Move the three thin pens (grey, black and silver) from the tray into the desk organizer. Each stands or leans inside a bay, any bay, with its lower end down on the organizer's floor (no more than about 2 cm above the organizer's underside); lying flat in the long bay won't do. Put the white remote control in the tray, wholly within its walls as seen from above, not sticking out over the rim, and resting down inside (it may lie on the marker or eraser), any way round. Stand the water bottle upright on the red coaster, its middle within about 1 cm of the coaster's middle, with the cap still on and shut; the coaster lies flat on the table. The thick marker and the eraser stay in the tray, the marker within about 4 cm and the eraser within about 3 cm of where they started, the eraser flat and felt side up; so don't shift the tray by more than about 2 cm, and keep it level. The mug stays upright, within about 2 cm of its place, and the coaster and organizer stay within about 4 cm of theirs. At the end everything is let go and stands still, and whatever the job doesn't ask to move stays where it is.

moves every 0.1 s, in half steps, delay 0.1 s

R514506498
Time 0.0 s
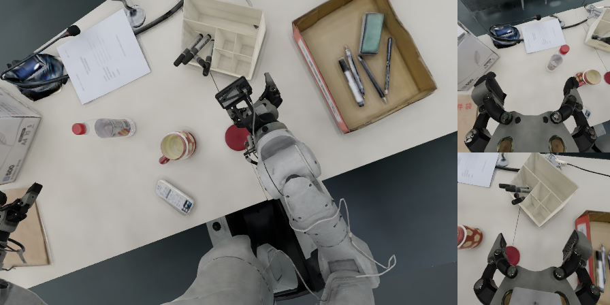C605 R473654268457558569584498554121e538647162 L337617209487558580599501515120e360625096

R528510494
R564520492
R591528492
R623534494495490502477
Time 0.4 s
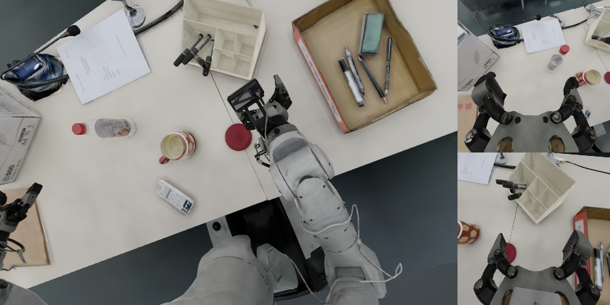C605 R480657267456558569583499555121e543645158 L337617209487558580599501515120e360625096

R640534498492478507477
R657530511487480500460
R657530516481482493470
R652524527478490482460
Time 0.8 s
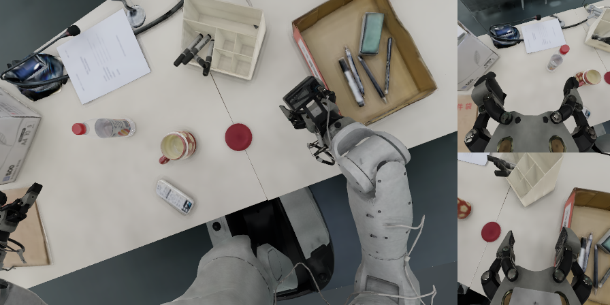C605 R506663266443561555573507568082e557638156 L337617209487558580599501515120e360625096

R649524532474498471469
R634518536470506462463
R626520538467514459476
R607528542467516459480
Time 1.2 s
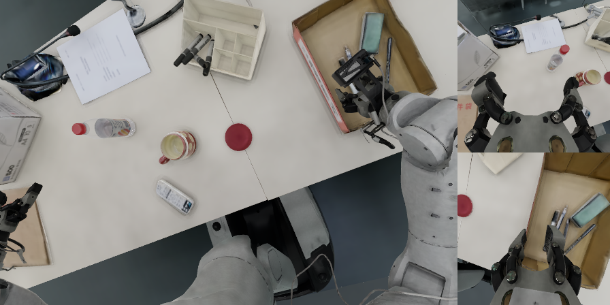C605 R535669272459582540575505566034e570627169 L337617209487558580599501515120e360625096

R598536542467520459490e538414595
R569542537475518465494e525422584
R551548528479514470500
R521544515487510482500
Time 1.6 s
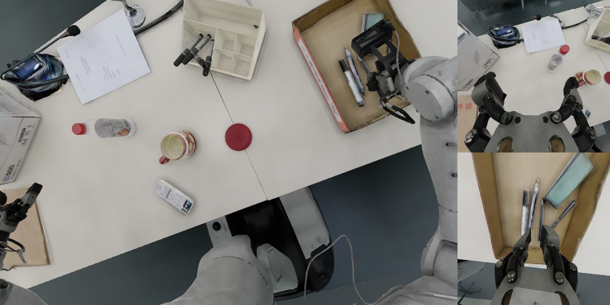C605 R552677279487596525583497555019e575614186 L337617209487558580599501515120e360625096

R506528514493506492500
R499514506e499486515
R499506502e507482508
R506498501
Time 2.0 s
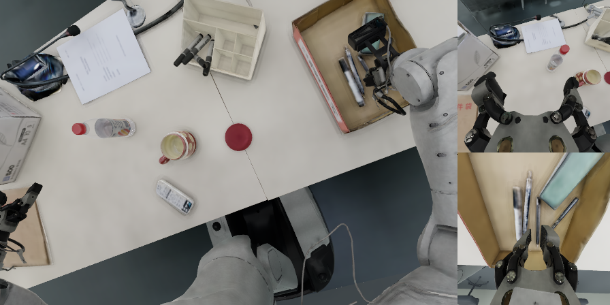C605 R554682281493598520585496552018e573613192 L337617209487558580599501515120e360625096

hold
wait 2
R500512504
R499526506
R496542507
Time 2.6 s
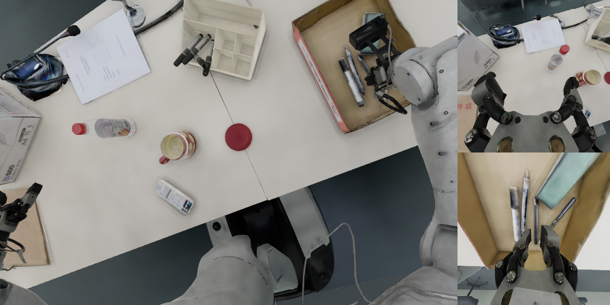C605 R554683281494598520585495552018e573612193 L337617209487558580599501515120e360625096

R496550509
R495542506e486508515
R494532504e491502513
R500516504
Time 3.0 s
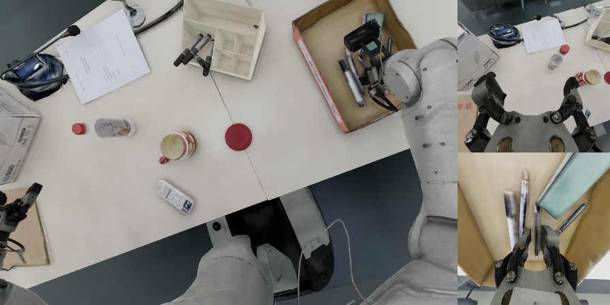C605 R553692283493598520585495552018e570615194 L337617209487558580599501515120e360625096

R501508503
R497504501500498500482
R498504499498498499482
R498502499500500500492
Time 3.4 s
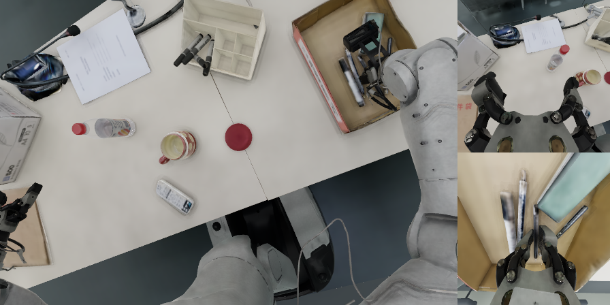C605 R554693283494598520585495552009e570615195 L337617209487558580599501515120e360625096

R498502499500500500492
R498502499500500500492
hold
hold
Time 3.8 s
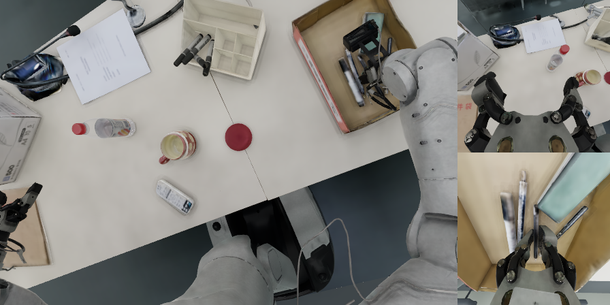C605 R554693283494598520585495552009e570615195 L337617209487558580599501515120e360625096

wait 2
R495488502
R491472504
R477444511505502503492
R467420517511506505492
R442408518521510511492
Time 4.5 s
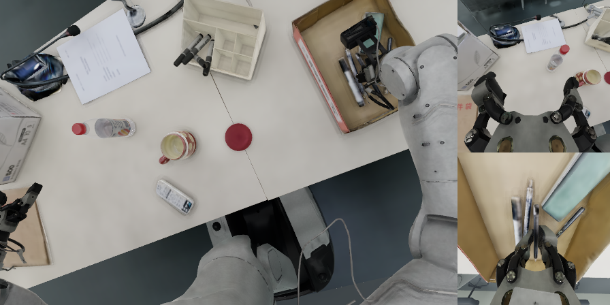C605 R550687284492597521586496551009e571614195 L337617209487558580599501515120e360625096

R423402520530514515492e532468476
R409408517536514518492e528480471
R407416516540516518492
R397428514541516521492
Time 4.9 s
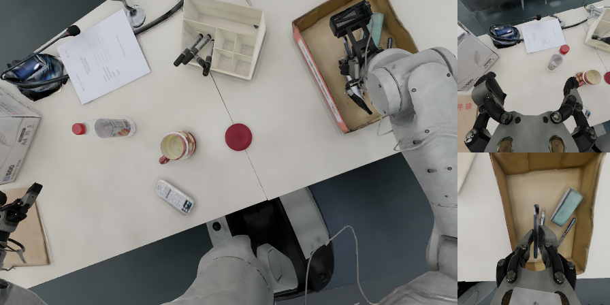C605 R534668289485589544592496539009e575611190 L337617209487558580599501515120e360625096

R392436511543516521492
R386444513546516521492
R385450512546516521492
R378460511546514521492
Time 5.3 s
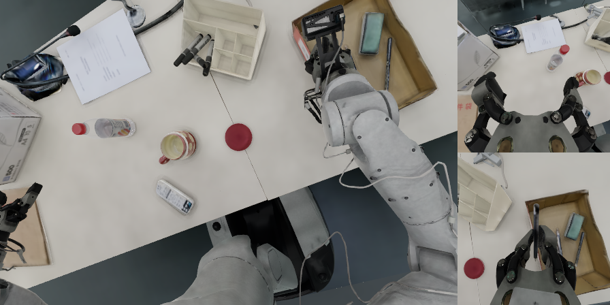C605 R513656293483567572597499524009e571621185 L337617209487558580599501515120e360625096

R376462512547514521492
R370472509546512521492e395588486
R369478511547510519492e377586481
R367490512542510519492
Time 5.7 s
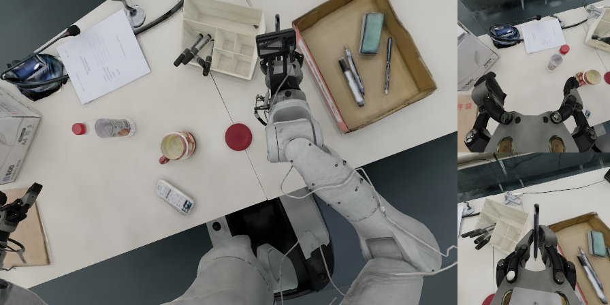C605 R489648296485534593599505514009e554636183 L337617209487558580599501515120e360625096

R367498512537508516492
R378506511523504512492
R394514512513504506492e381520497
R437508511507502504492e417512492
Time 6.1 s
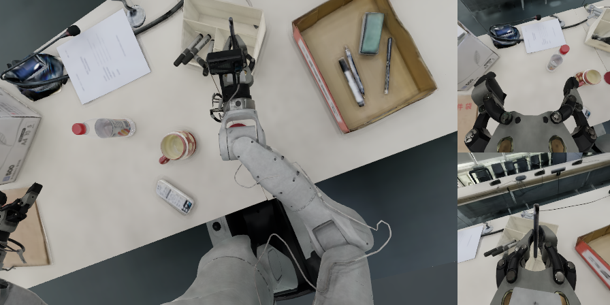C605 R463647298487511599599512511009e530646182 L337617209487558580599501515120e360625096

R470508505
R503502508
R503498504
R505498503
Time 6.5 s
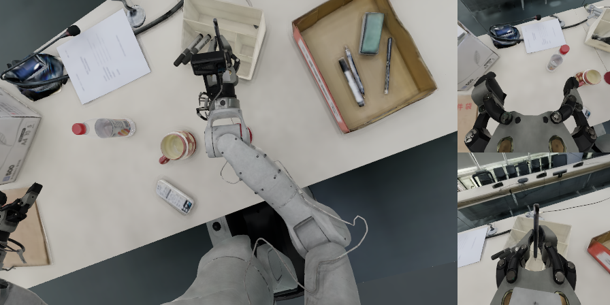C605 R457649299487509599598513511009e520647181 L337617209487558580599501515120e360625096

R505498503
R505498503
R505498503
R504498502
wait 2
R500512500
R498524499
R492554494
R487574491
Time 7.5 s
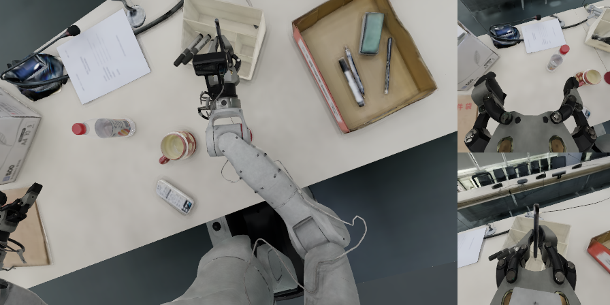C605 R457651299488507599599513511009e519647180 L337617209487558580599501515120e360625096

R487576489e467506477
R489564490e470504480
R493546492
R496536496
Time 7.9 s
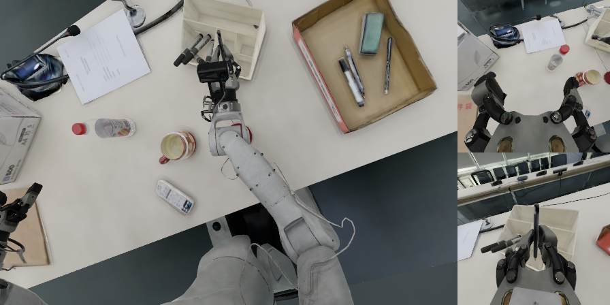C605 R455664298488508599599513511009e515648176 L337617209487558580599501515120e360625096

R495520497
R496512498
R496504500500500500519
R498502499500500500519
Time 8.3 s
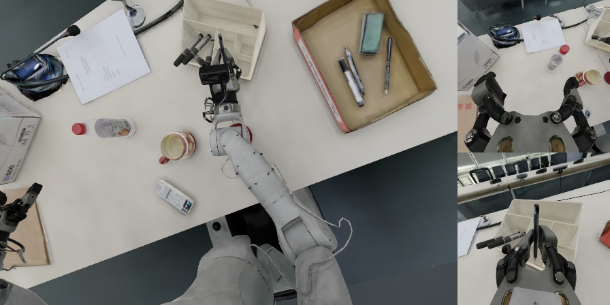C605 R455668297488508599599513511010e514648176 L337617209487558580599501515120e360625096

R496500498500500500515
hold
hold
hold
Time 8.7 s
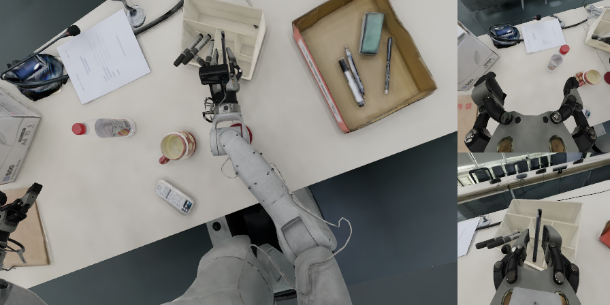C605 R454668297488508599599512511026e514648176 L337617209487558580599501515120e360625096

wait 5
R502494487
R504488475
R506478456
R511472443
R544480457490498497500
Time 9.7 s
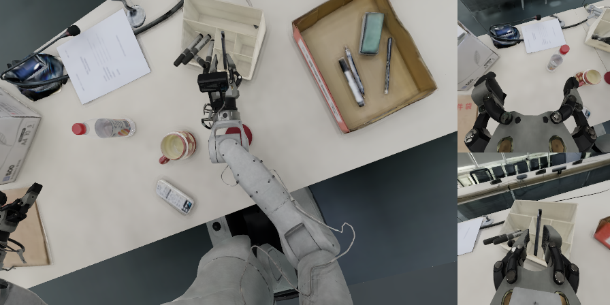C605 R455664291489508599599512510026e517649172 L337617209487558580599501515120e360625096

R579494477483498494500
R615498497477500488500e584492479
R629504502469500487500e585486486
R636504505464502487500
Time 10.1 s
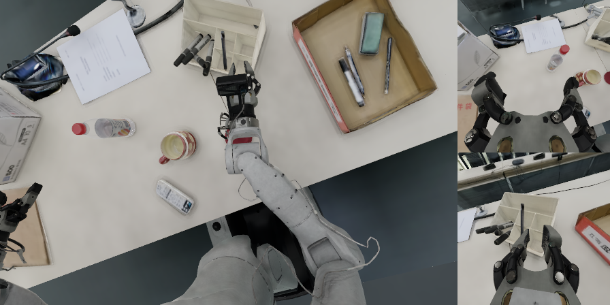C605 R471664287488525596599509511026e531648167 L337617209487558580599501515120e360625096

R633506506462502486500
R629506506462502486496
R629510506460504487500
R627512505457504488495
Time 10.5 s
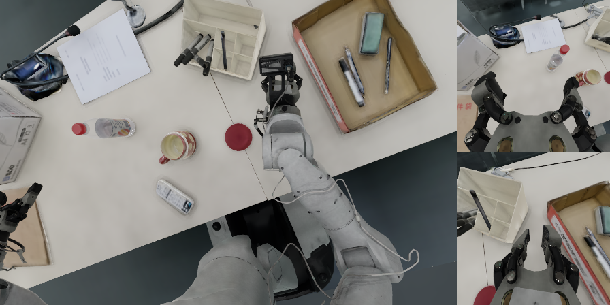C605 R497667286492553584600502508024e548643171 L337617209487558580599501515120e360625096

R627510505459504488500
R631510507460506491500
R631516505459508493500
R632518503461508494500
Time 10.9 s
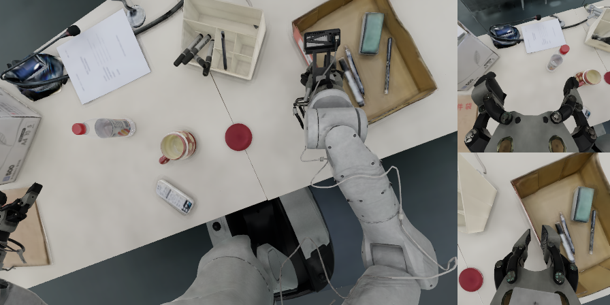C605 R521672286498578563600498506021e559635178 L337617209487558580599501515120e360625096

R632520503462506495500
R634524500466506496495
R635526498470508498495
R621526495483506498500
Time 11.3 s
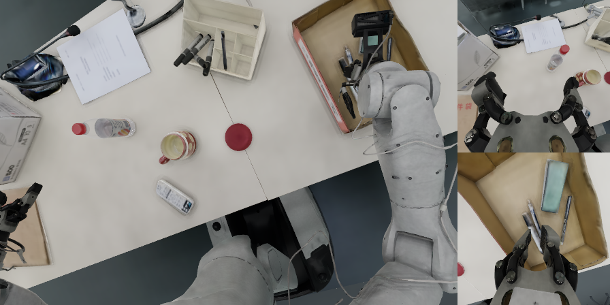C605 R547678285501592540600497504018e565627184 L337617209487558580599501515120e360625096

R606524497e538464492
R570520495e534466490
R548510493
R518504495
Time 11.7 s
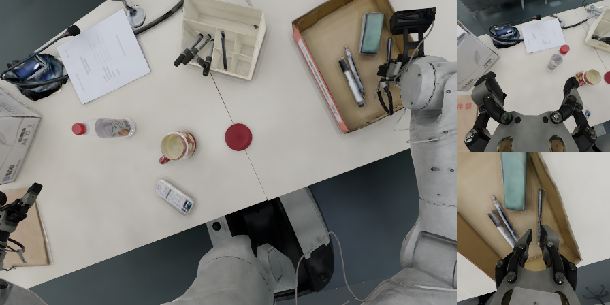C605 R564682284503594535600496502016e571621185 L337617209487558580599501515120e360625096

R509500500
R504498502
R502496501
R502496501
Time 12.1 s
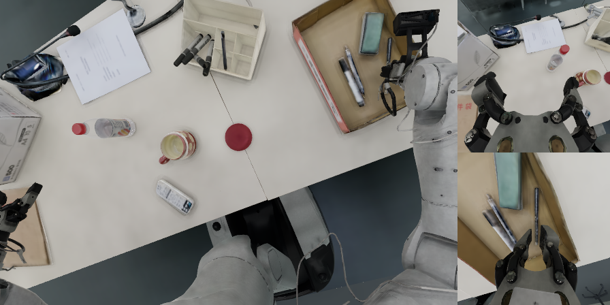C605 R566683284503594535600496502016e571621184 L337617209487558580599501515120e360625096

R502496501
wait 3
R500512504
R500526509
R500542513
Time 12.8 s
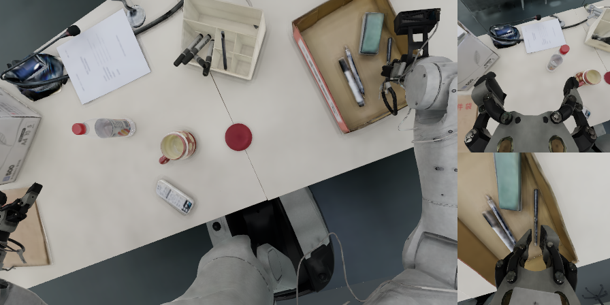C605 R566684285503593536600496502016e571621185 L337617209487558580599501515120e360625096

R499552515
R498542513
R497532510
R498518508
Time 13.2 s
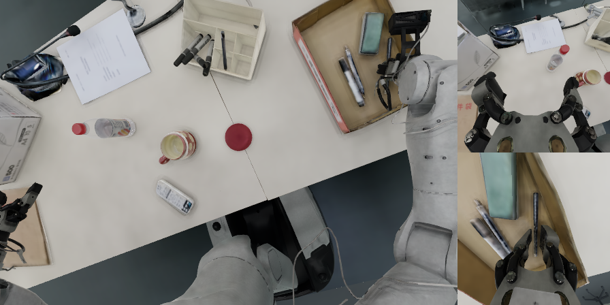C605 R566692288503593535600496502016e568623188 L337617209487558580599501515120e360625096

R496512503
R497506501497500501484
R498506499497500501484
R498504499500500500492
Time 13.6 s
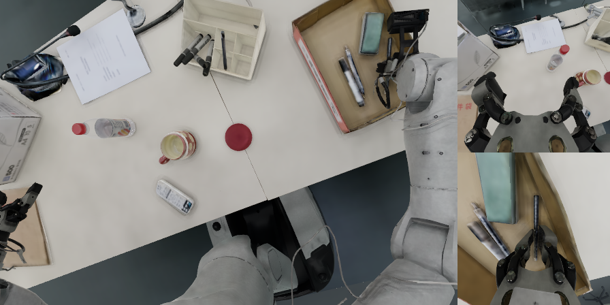C605 R566693288503594535600496502008e567623189 L337617209487558580599501515120e360625096

R498504499500500500492
R499504497500500500492
R499504497
R499504497
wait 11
R494488499
R489474499
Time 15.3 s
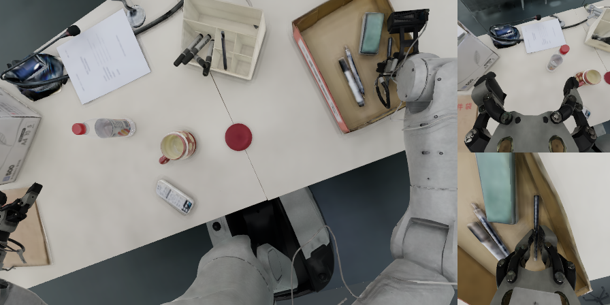C605 R566693288503594535600496502008e567623188 L337617209487558580599501515120e360625096

R477440502512500499492
R472410506521500497492
R451396500533500496492
R438394494542500496492
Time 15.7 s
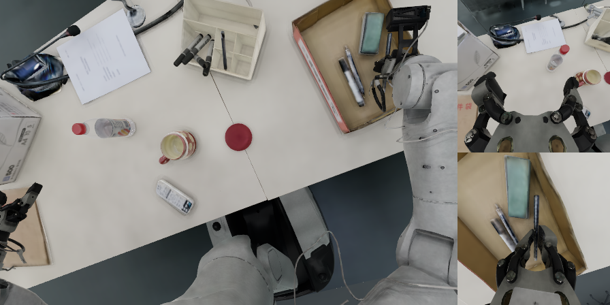C605 R561681288504590544600495500008e569623183 L337617209487558580599501515120e360625096

R417408488546498498492
R408418488548500497492
R394434488550500498492
R386444490552498499492
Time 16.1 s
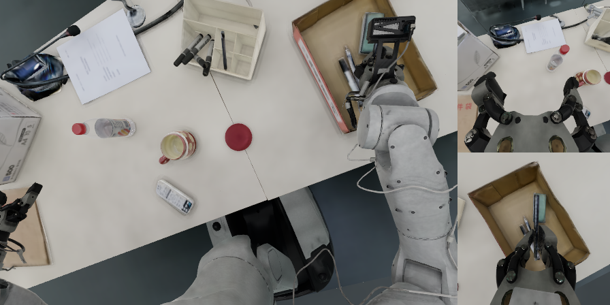C605 R545662288508569572600493496008e569628171 L337617209487558580599501515120e360625096

R377460490551498501492
R375468496550498503492
R367478498548498502492
R367482503548498502492
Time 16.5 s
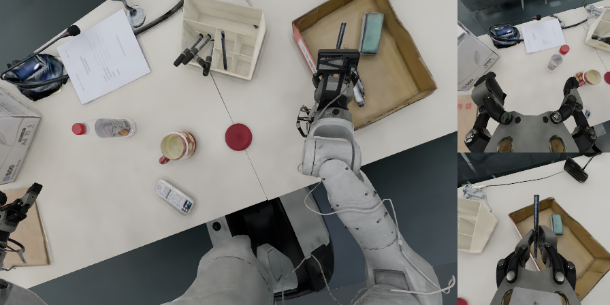C605 R522653287509537593600494493008e558637163 L337617209487558580599501515120e360625096

R362494507546498503492e379560487
R365500511541500503492e361554491
R360508513538500505492
R361508518536500504493
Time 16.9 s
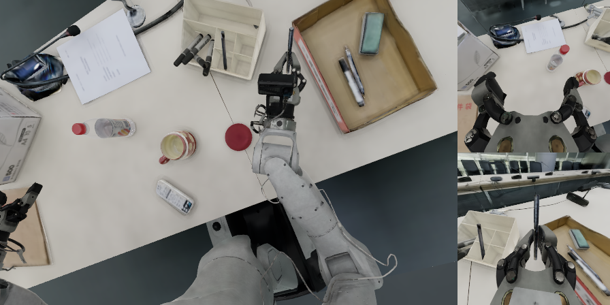C605 R495651289509504600600498491008e535647161 L337617209487558580599501515120e360625096

R377514519523500503493
R392516520513500502493e389500525
R435508514507500499493e421496510
R469508509
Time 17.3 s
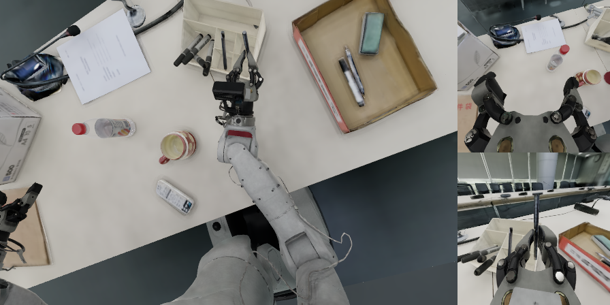C605 R472653291508488599600500491008e514650166 L337617209487558580599501515120e360625096

R499502506
R500498504
R503496504
R503496504
